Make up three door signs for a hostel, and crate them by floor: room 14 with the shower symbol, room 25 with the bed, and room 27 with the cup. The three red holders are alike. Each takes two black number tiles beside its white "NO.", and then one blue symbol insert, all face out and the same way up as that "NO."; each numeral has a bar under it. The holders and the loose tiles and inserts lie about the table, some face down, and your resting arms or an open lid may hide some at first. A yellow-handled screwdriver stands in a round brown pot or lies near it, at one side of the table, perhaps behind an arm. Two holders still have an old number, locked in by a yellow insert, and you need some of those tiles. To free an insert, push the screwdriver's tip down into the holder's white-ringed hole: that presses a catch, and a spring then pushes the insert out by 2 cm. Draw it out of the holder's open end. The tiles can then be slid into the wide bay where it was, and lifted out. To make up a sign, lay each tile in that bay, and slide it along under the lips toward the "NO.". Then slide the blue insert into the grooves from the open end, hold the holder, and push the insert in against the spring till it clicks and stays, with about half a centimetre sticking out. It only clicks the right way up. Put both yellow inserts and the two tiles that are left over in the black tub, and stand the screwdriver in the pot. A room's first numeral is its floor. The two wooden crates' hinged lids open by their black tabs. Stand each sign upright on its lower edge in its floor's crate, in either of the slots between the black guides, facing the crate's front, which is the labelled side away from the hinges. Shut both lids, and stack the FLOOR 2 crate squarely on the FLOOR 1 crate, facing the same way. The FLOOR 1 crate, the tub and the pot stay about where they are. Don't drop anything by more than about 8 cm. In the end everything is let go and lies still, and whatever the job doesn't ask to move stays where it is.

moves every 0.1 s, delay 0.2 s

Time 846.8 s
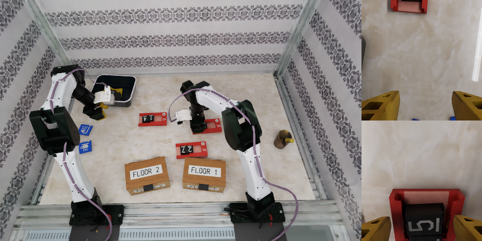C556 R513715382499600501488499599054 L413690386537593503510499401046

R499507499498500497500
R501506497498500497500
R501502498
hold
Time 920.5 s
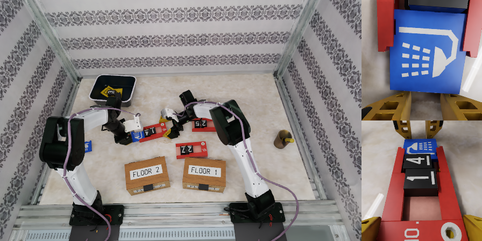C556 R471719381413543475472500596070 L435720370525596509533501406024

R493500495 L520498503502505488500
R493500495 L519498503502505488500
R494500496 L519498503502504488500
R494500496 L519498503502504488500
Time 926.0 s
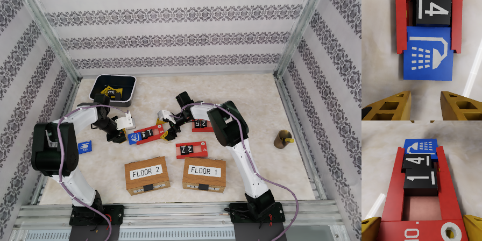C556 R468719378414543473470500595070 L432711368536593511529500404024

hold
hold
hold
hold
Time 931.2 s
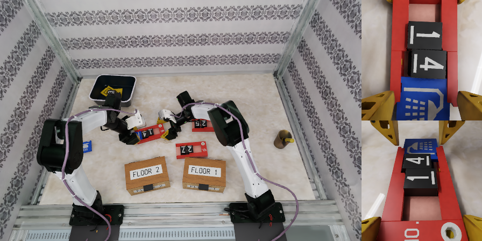C556 R469719379414543473471500596070 L446714372548587515530499405055

L514496507503501495500
L511499505502501495500
L509501504501501496500
L509504502500501496500
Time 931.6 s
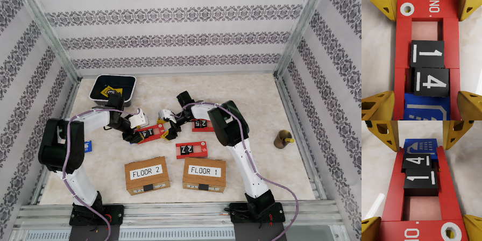C556 R469719379414543473471500596070 L449714373550585517530502405055

L509505501500502496500
L508503501500501496500
L507500501500501496500
L507498502501501496500
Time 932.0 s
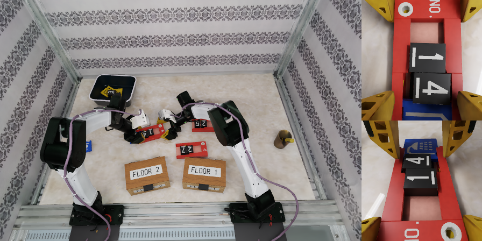C556 R469719379414543473471500596070 L451716373550585516529501404055

L506498501501501496500
L506498501501501496500
L505498501500501496500
L505498500500501497500
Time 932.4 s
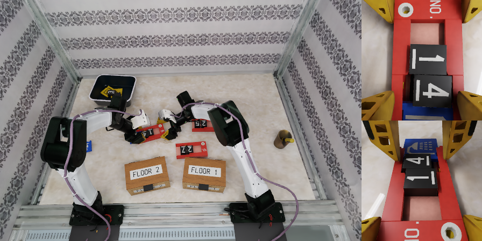C556 R469719379414543473471500596070 L451716374550585517530501404055

L505498500500501497500
L504498500
L503498500
hold
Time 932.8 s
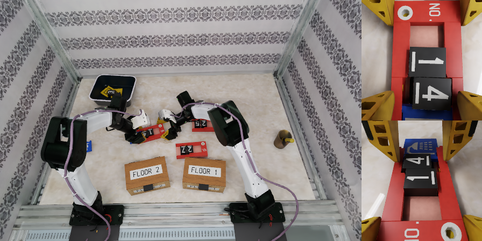C556 R469719379414543473471500596070 L452716374552584516529501404055

hold
hold
hold
L499500501500500500475
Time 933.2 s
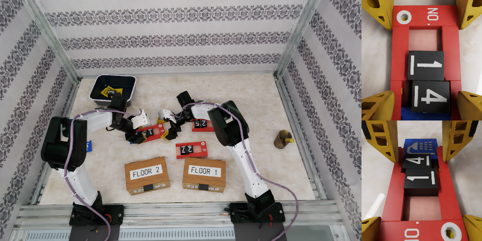C556 R469719379414543473471500596070 L452715374553583516529500404055

L499500501500500500475
L499500501500500500486
hold
hold
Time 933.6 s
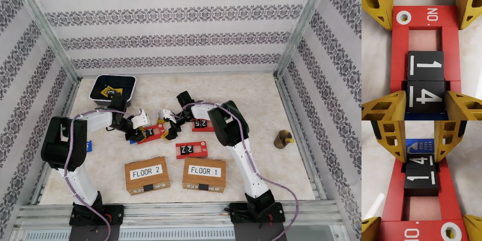C556 R469719379414543473471500596070 L452716374553583516529500404034

hold
L499500501500500500507
L499500501
L500500501500500500523
L500500500500500500523
L500499501501500500514
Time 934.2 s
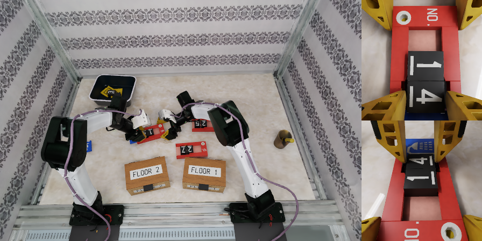C556 R469719379414543473471500596070 L452716374553583516529500404042

L499498501
L499498501
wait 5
L498493494497500502500
L496487487494501503500
L487471486494501506500
L479456487496501509500
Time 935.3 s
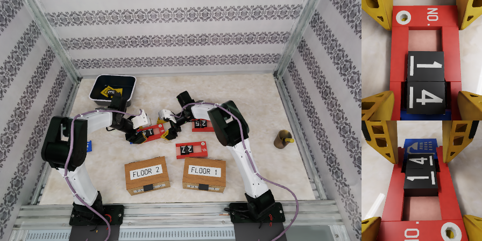C556 R469719379414543473471500596070 L452716373553583515529499404056

L466460491500502512468
L454473492502502514468
L452491489500502514483
L452507489498501514500
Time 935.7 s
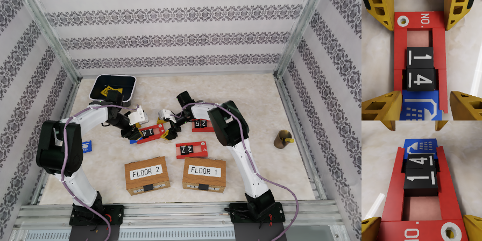C556 R469719379414543473471500596070 L446705372548586515528501404025

L457511491499501513500
L463512493499501511500
L476519491498501508500
L488522491498501506500
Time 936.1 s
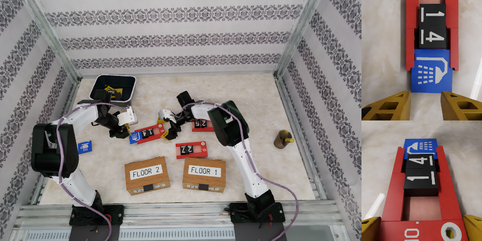C556 R469719379414543473471500596070 L434707371540590515529503404025

L494524492497501505500
L496522497498500504500
L495518500499500504500
L495517497498500504500
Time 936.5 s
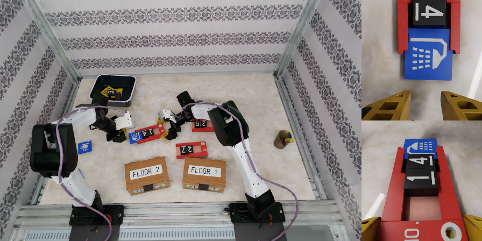C556 R469719379414543473471500596070 L432712369538591514529502404025

L495516495497500503500
L495517494496500503500
L495518492495500503500
L496518491495500503500
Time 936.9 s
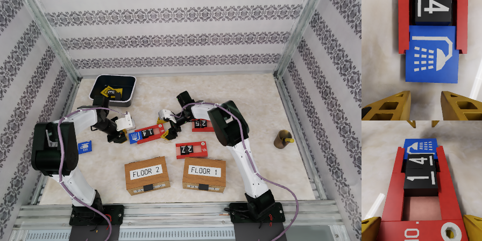C556 R469719379414543473471500596070 L432714369538591514529503404025

L496516492495500503500
L496513493496500503500
L495510495497500503500
L495509494497500503500
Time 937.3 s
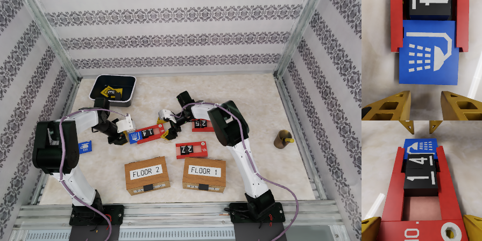C556 R469719379414543473471500596070 L432717368538592512529501404025

L495508494497500503500
L496508494496500503500
L496507494497500503500
L497506496498500503500
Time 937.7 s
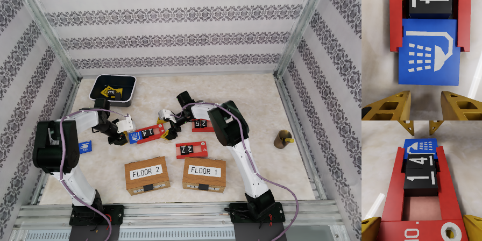C556 R469719379414543473471500596070 L432718368538592512529501404025

L498503498
hold
hold
hold
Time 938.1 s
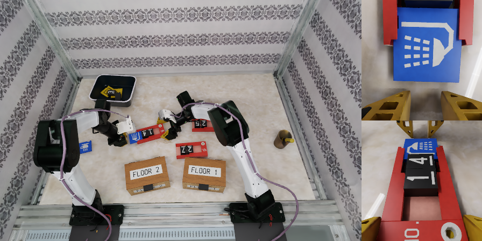C556 R469719379414543473471500596070 L431719368535593511529500404025

hold
L506502501
L511504503
L517504505
L520502507
L515501506
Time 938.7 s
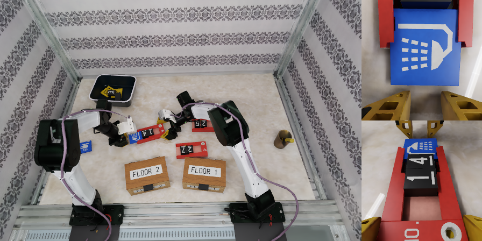C556 R469719379414543473471500596070 L432720367535593510528500404025

L514501507
L516501507
L516501507
L517500507
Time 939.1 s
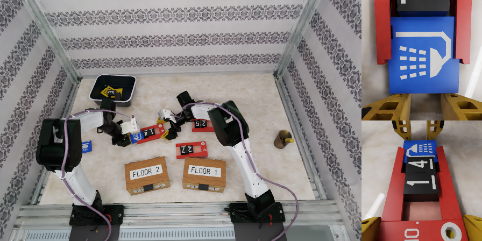C556 R469719379414543473471500596070 L435720368534594510528500404025

L517500507500499497500
L518500507500499497500
L519500508500500497500
L521499508500500497500
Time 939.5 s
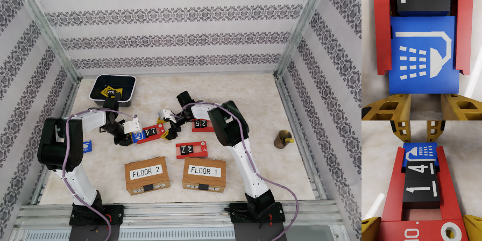C556 R469719379414543473471500596070 L437720369533594510529500404025

L521499508500500496500
L519499507500500496500
L517499506500500495500
L516499505500500495500
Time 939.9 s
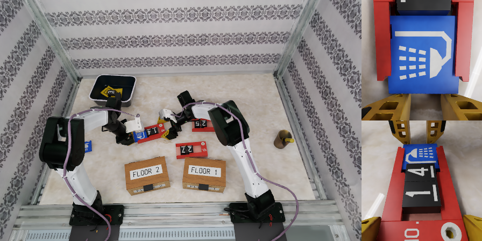C556 R469719379414543474471500596070 L438720369532594510529500404025

L515499505500500495500
L515499505500500495500
L515499505500500495500
L515499505500500495500
L515499505500500495500
L515499505500500495500
L515499505501500495500
L515499505501500495500
L515499505501500495500
L515499505500500495500
L517499505500501495500
L519498506501501495500
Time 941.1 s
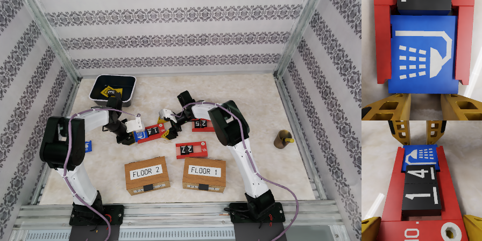C556 R469719379414543474471500596070 L439720370532594510529500404025

L518498506501500495500
L517498506501500495500
L516498506501500495500
L516498506501501495500
L516498506501501495500
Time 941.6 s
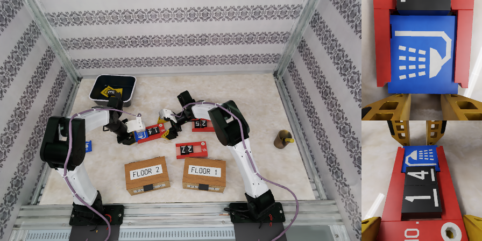C556 R469719379414543474471500596070 L439720370532594510529500404025

L516498506501501495500
L516498506501501495500
L514498505501500495500
L513498505500500495500
L513498505500500496500
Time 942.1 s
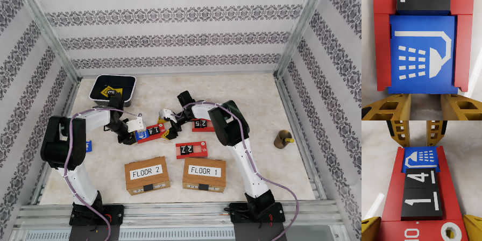C556 R469719379414543474471500596070 L440720370532594510529500404025

L513498505501500495500
L513498505501500495500
L513498505501500495500
L513498505501500495500
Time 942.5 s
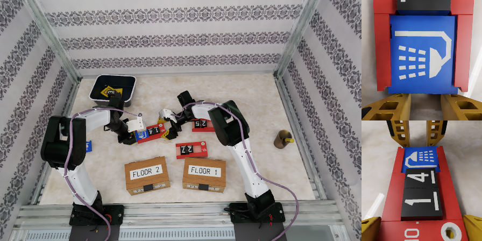C556 R469719380414543474471500596070 L440720370532594509529500404025

L513498505501500495500
L513498505501500495500
L513498505501500495500
L513498505501500495500
L505496503501500495500
L497494502501499495500
L488491499501500496500
L481489496501500496500
L482488494501500496500
L481482492501501496500
L481474489501501497500
L484469489500501497500
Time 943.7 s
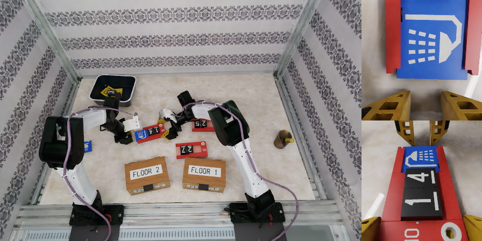C556 R469719379414543474471500596070 L435720370533594510530500405025

L489466490
L495471493501502497500
L498475497502501497500
L498478500503501497500
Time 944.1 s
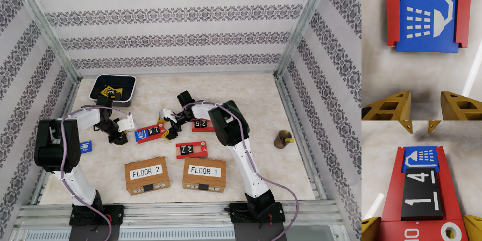C556 R469719379414543474471500596070 L432716368533594508530498405025

L498479502503500497500
L498479502503500498500
L498479503504500498500
L499482503504500498500
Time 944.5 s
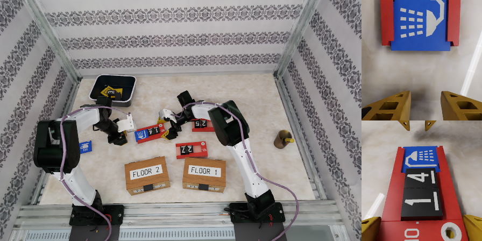C556 R469719379414543474471500596070 L431715367534594507529497404025

L500489501
L500497499
hold
hold
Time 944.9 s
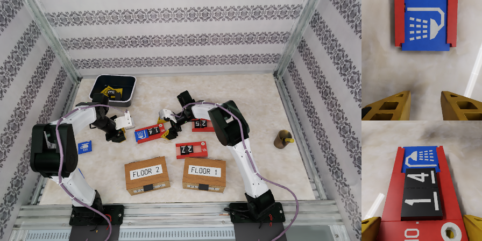C556 R469719379414543474471500596070 L431710368535593511529501404025

hold
hold
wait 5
L503498503498493499519
L506496504497487497519
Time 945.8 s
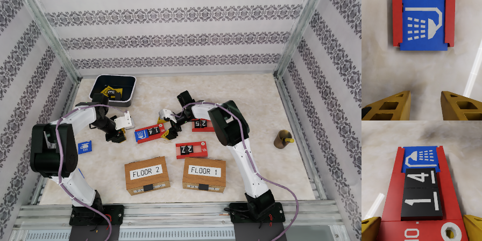C556 R469719379414543474471500596070 L431710367536593511529500404025

L510489507496480495511
L513483511496475493500
L515477514497472491500
L518473516498471490500
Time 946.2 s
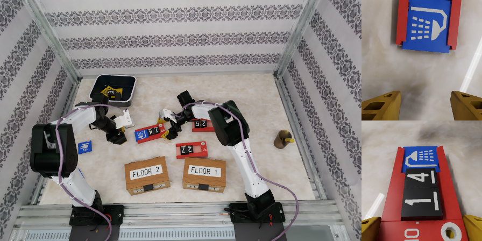C556 R469719379414543474471500596070 L431710368536593511539496408043

L519472516498471489500
L519472516497471489500
L519472517497471488500
L519472518497472487500
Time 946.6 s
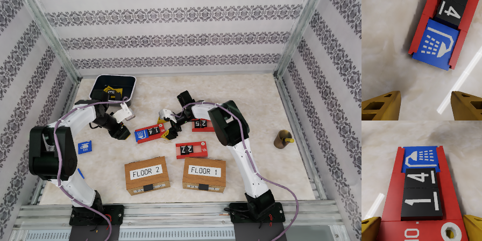C556 R469719379414543474471500596070 L435704371540590517564486424044

L519471518498472487500
L519470519498473486500
L520469519498473485500
L520468520498474485500
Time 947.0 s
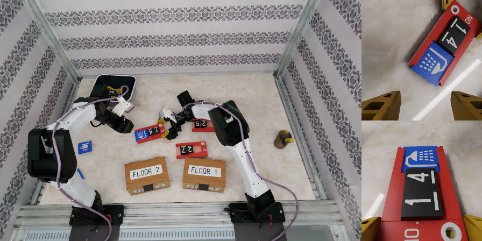C556 R469719379414543474471500596070 L439698374543587523579475445044

L520468520497474484500
L520467520497475484500
L520467520497475483500
L520466520497476483500
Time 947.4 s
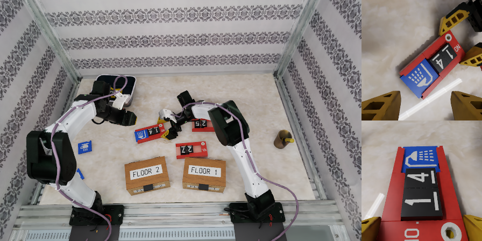C556 R469719379414543474471500596070 L442693377547584527586464465044

R505489505500502500490 L520466520497476482500
R509479511499504499490 L520464521497477481500
R505466516504510500490 L522465523498477481500
R502452522508516500490 L523465525498478480500
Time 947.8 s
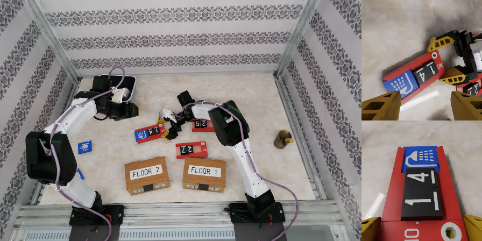C556 R469719379414543474471500596070 L446686381551579533585448492044

R501453520509515501490 L520471521501484485500
R500450524510520502490 L521475523501485484500
R499447524510523506490 L523480525500484483500
R499445519508526509490 L526488525500485484500
